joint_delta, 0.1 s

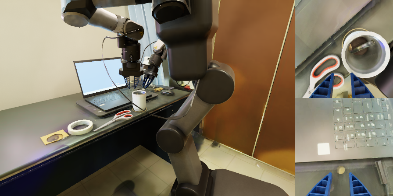R joints -48 -82 86 -99 59 -21 18, 316 -261 60, 19 49 -85, 93 -37 0, 23. L joints -83 46 -91 -130 -119 -69 -141, 243 30 142, 11 -16 -98, -84 -54 0, 22. Camera -188 720 378, 42 -84 -35, -90 -44 0

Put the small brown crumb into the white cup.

R499526510519513513508501 L556607524442448527541499
